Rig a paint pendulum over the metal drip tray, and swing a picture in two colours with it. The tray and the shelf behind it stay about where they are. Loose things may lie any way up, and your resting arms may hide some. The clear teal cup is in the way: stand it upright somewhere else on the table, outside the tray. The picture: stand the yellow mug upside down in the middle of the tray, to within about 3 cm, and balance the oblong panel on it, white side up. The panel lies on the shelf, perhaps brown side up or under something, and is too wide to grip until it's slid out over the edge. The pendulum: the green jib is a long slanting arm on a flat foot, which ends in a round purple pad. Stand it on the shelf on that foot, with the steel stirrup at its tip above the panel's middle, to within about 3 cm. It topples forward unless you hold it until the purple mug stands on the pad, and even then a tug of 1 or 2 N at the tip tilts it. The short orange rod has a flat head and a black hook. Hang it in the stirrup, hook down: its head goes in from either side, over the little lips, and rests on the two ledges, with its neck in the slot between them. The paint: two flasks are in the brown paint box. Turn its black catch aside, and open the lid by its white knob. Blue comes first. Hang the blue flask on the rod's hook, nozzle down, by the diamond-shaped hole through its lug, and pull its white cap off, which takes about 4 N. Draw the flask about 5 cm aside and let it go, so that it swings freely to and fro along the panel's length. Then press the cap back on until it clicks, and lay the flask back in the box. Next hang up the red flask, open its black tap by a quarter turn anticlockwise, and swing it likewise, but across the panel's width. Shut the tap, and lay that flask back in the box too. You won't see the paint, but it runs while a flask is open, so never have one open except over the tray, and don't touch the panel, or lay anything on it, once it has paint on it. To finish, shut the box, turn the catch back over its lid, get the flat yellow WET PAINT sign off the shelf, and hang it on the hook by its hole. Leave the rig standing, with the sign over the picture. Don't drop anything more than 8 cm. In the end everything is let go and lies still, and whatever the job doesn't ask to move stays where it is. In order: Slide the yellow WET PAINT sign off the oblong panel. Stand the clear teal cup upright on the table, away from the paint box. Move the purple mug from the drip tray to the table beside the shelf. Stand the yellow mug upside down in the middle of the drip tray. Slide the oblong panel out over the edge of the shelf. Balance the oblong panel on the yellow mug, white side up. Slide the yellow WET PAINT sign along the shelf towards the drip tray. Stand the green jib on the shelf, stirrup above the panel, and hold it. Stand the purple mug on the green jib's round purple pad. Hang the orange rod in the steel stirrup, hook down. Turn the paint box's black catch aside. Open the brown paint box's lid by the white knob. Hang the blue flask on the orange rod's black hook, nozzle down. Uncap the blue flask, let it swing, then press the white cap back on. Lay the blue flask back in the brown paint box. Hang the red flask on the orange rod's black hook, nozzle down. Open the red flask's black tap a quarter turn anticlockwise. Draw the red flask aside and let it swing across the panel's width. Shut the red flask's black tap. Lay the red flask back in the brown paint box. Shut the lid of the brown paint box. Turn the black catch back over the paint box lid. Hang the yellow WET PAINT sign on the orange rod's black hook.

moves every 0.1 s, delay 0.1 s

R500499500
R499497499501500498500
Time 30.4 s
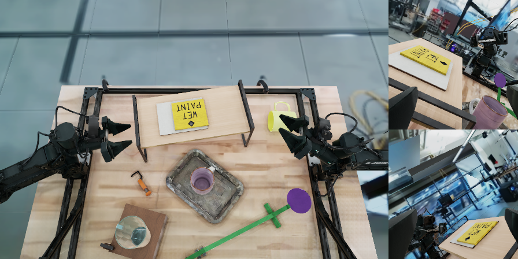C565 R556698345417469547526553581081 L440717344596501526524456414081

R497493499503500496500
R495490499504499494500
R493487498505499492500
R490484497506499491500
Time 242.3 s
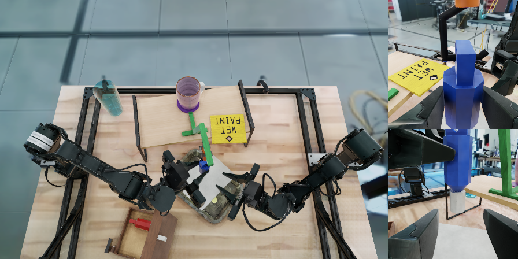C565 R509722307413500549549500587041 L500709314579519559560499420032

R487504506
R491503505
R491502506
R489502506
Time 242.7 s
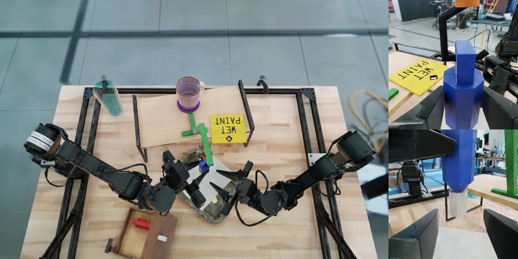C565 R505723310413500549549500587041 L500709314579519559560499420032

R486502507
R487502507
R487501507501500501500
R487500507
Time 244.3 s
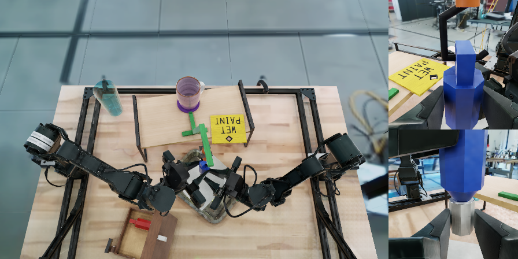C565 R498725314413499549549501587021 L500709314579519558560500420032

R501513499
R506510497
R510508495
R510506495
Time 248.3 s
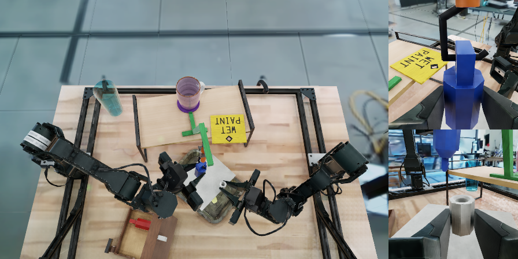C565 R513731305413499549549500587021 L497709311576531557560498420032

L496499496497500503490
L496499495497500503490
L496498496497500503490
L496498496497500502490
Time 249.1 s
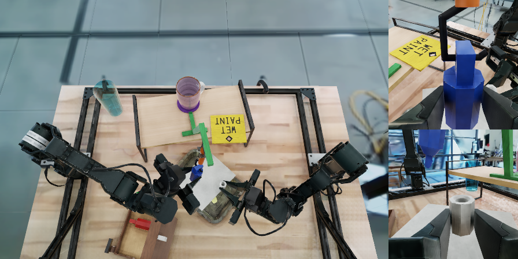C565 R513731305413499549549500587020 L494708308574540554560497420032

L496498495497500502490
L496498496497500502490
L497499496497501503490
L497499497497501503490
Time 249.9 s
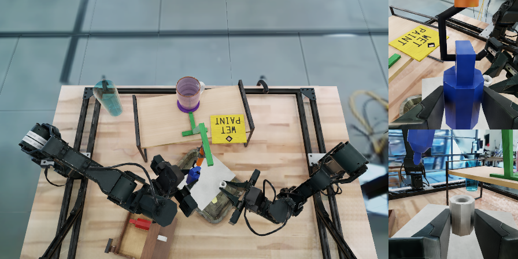C565 R513731305413499549549500587020 L492707305572547551560496420032

L500500500500500500535
L500500500500499500526
L500500500500500500506
hold
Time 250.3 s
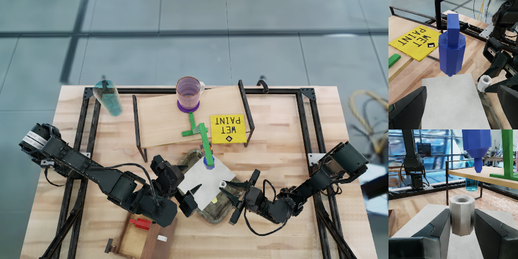C565 R513731305413499549549500587020 L492707305571547552560496420065

hold
hold
hold
hold
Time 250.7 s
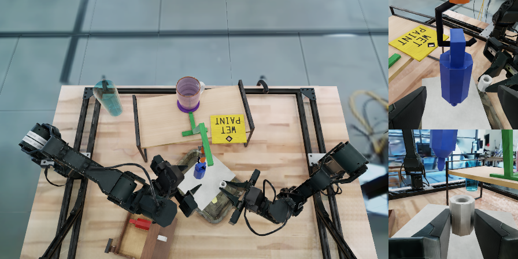C565 R513731305413499549549500587020 L492708306572547551560496420065

hold
hold
hold
hold
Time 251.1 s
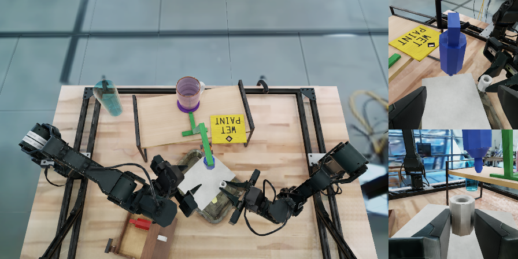C565 R513731305413499549549500587020 L492708306571547551560496420065

hold
hold
hold
hold
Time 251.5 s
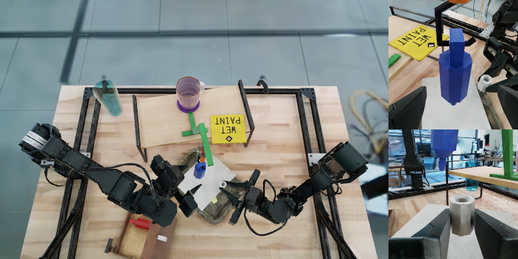C565 R513731305413499549549500587020 L492708306572547551560496420065

hold
hold
hold
hold
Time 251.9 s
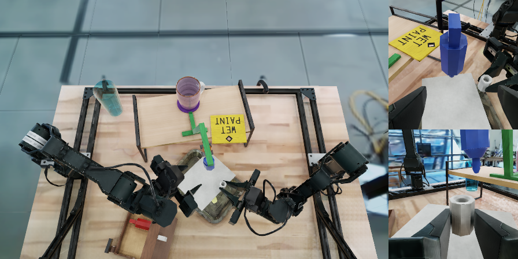C565 R513731305413499549549500587020 L492708306572547551560496420065

hold
hold
hold
hold
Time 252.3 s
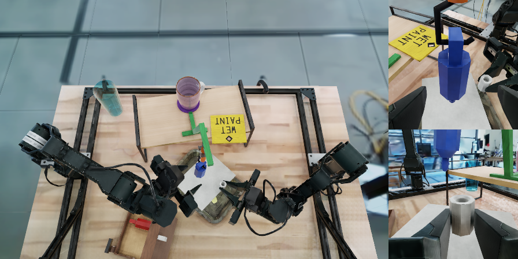C565 R513731305413499549549500587020 L492708306572547551560496420065

hold
hold
hold
hold
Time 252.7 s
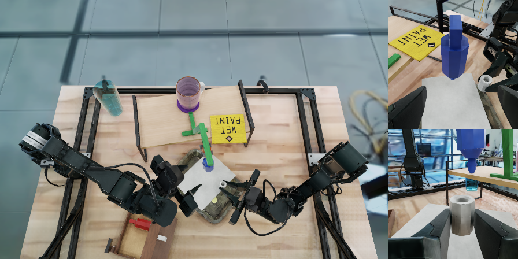C565 R513731305413499549549500587020 L492708306572547551560496420065

hold
hold
hold
hold
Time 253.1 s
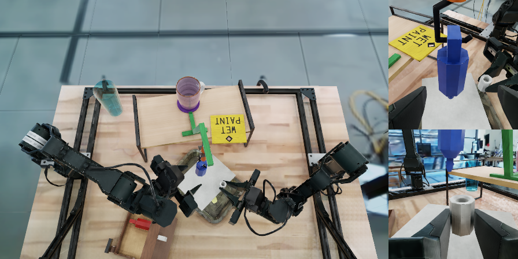C565 R513731305413499549549500587020 L492708306572547551560496420065

hold
hold
hold
hold
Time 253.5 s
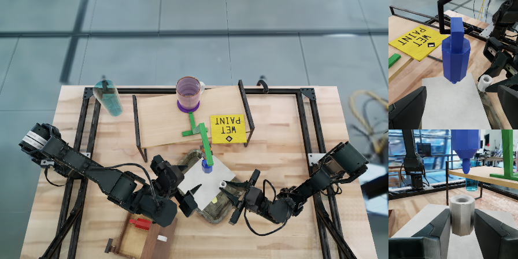C565 R513731305413499549549500587020 L492708306572547551560496420065

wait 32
L501500501501499498500
L501499502503499497500
L503499505506499494494
L505500508509498491494
R497500502 L507500510511498489491
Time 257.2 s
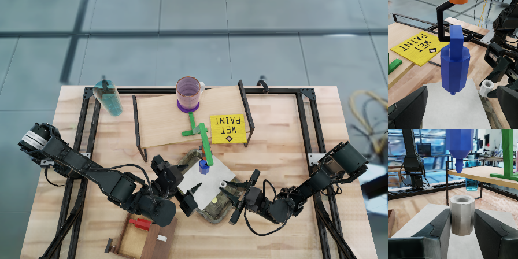C565 R513731305413499549549500587020 L493707307574538555561497421060

R494500504 L508500511511498489494
R495500503 L505500507507499493500
R494500503 L504501505503499497500
R492500504 L504501505501499498500
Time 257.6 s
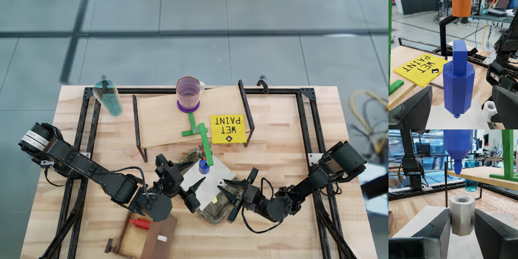C565 R511731306413499549549500587020 L496707310577524559561499421055

R491500506 L504501505502499498500
R492500505 L505501504502500498500
R493500504 L504501504502500499500
R495501502 L502501503
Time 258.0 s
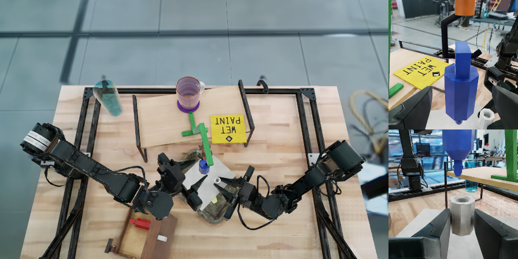C565 R508731308413500549549501587020 L498707312577521560562499421055

R496501502 L501501502
R495500503 L502501502
R494500503 L503501502
R495500503 L502501502
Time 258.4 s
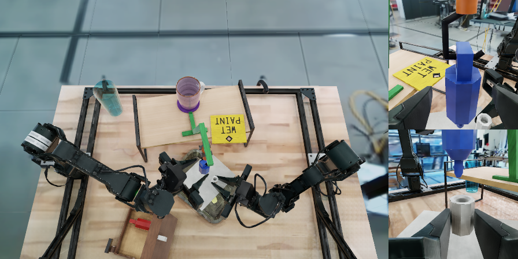C565 R506731309413500549549501587020 L498708313577520560562499421055

R496500502 L502501502
R496500502 L502501501
R496500502 L502501502
R497500502
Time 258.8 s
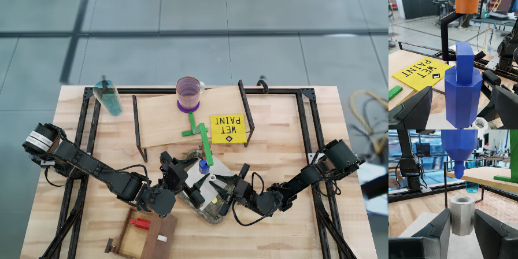C565 R504731310413500549549501587021 L499708313577521560562499421055

R497500502 L501500502
R496500502 L502501502
R496500502 L502501502
R496500502 L502500501
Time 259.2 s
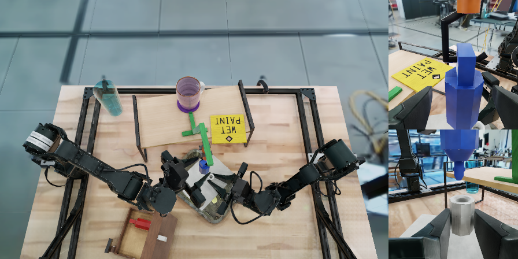C565 R503731311413500549549501587021 L500708314577521560562499421055

R496500502 L502500501
R496500502 L502501502
R497501501
R498501500 L501500500501500499465
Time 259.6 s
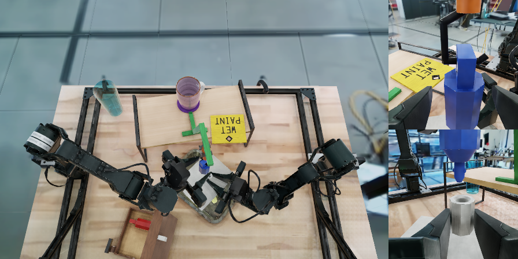C565 R502731312413500549549501587021 L500708314577521560562499421055

L500500501501500499465
L500500500500500500477
L500501501500499500489
L500500500500499500489
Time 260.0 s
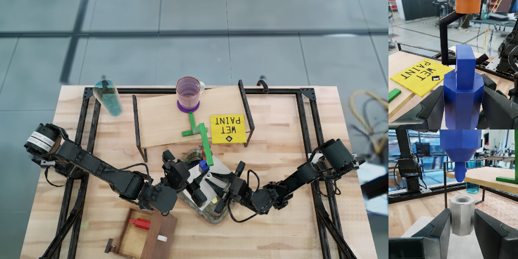C565 R501731312413500549549501587021 L500708314577520560562499421032

L500500500500500500489
hold
hold
hold
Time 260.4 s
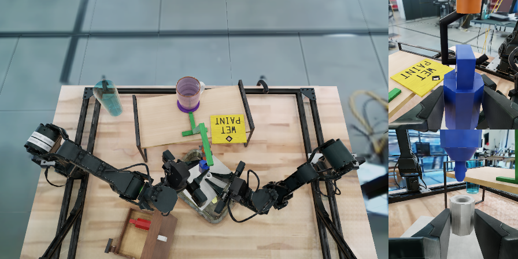C565 R501731312413500549549501587021 L500708314577520560562499421032

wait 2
R498499502
R495500502
R492499504
R492498504
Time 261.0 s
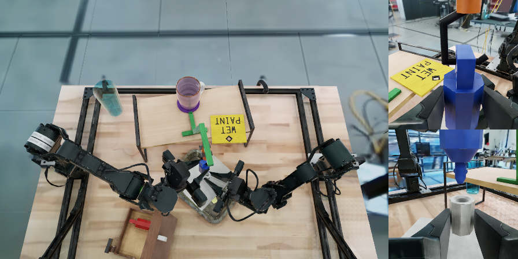C565 R500731313413500549549501587021 L500708314577520560562499421032

R492498505501500499490
R496499503
R498496501
R497492501
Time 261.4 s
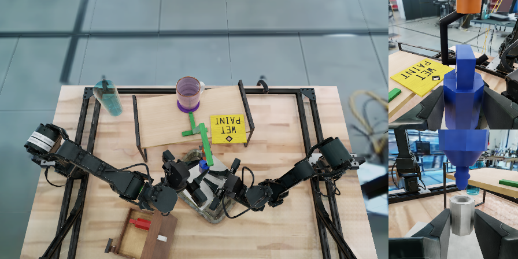C565 R498730314413501549549499587021 L500708314577520560562499421032

R498490501
R499490501
R500490500
R500489500
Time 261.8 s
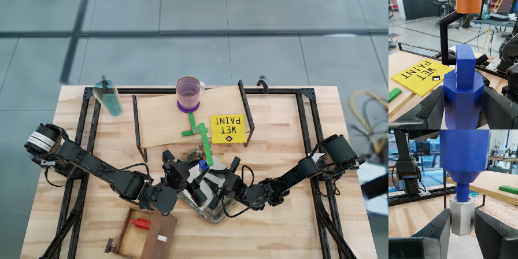C565 R497727314413501549549499587021 L500708314577520561562499422032

R500489500
R500489500
R500492500
R500496500
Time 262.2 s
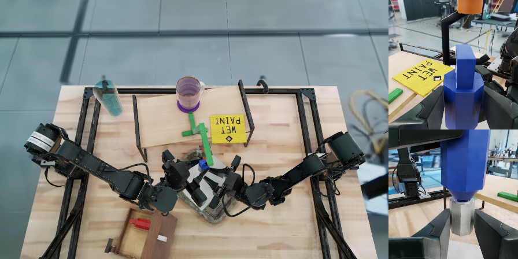C565 R497724314413501549549499587021 L500708315577520561562499422032

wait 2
R499499500
hold
R500500500
R500502500
R499502500500500500520
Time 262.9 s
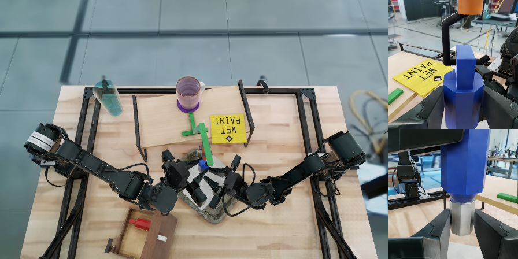C565 R497724314413501549549500587021 L500708315577520561562500422032

R500501500500500500520
R500502500500500500515
R501503500
R501503500
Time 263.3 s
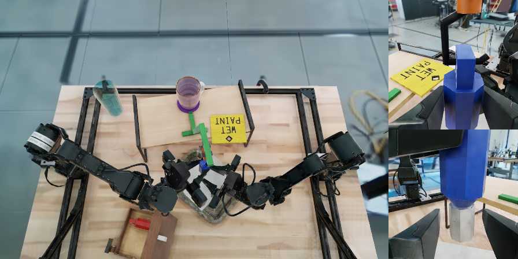C565 R497724314413500549549500587039 L500708314577520560562499421032

R500502500
hold
R505501497
R511500494
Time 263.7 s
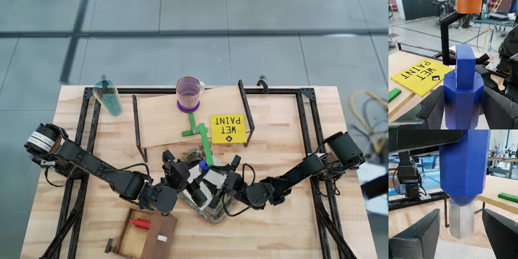C565 R497724314413500549549500587039 L500708314577520560562499421032

R510500495
R509500495
R511500494
R513500492
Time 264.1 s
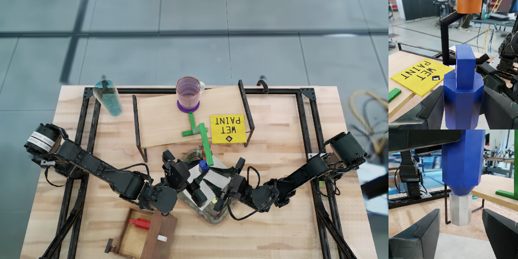C565 R502724311413500549549499587039 L500708314577520560562499421032

R513500493
R513500493
R510500495
R511500495
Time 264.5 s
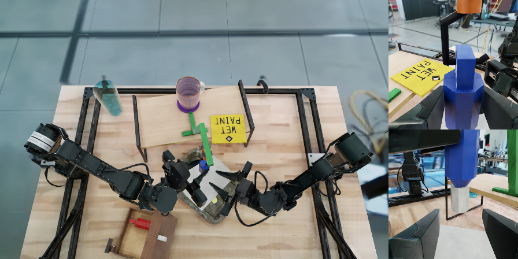C565 R506724309413500549549499587039 L500708314577520560562499421032

R512500495
R513500493
R513500493
R513500493
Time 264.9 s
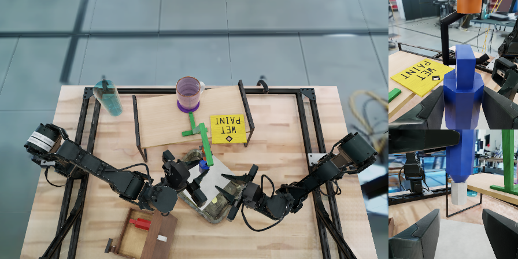C565 R512724306413500549549499587039 L500708314577520560562499421032

R512500494
R512500494500500499500
R513500494
R513500493
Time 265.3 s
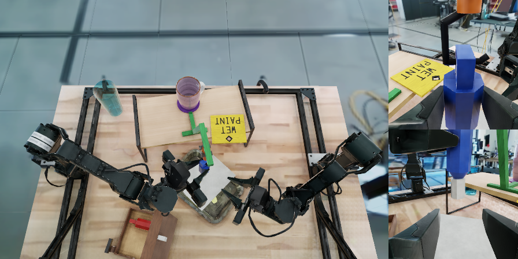C565 R516724304413500549549499587039 L500708314577520560562499421032

R513500493
R513500493
R512500494
R507500497
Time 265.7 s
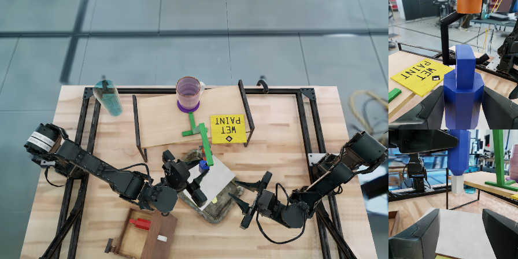C565 R522724300412500548548498587039 L500708314577520560562499421032

L500499500
L500498500
L500496500
L501497499
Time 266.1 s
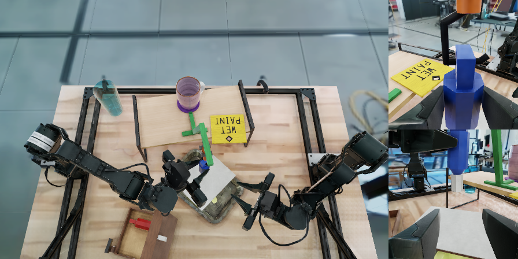C565 R522724300413500548548498587039 L500708314577520560562500421032

L502498497
L504498495
L505498494
L504498495
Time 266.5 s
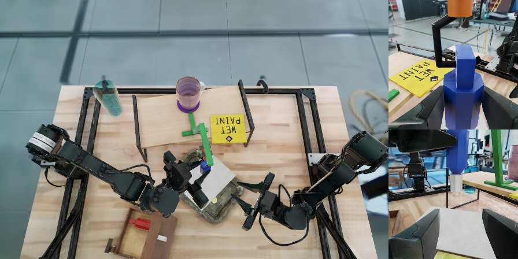C565 R522724300413500548548499587039 L502708313577520560562500421032

L504498495
L504497496
L503496497
L501496498
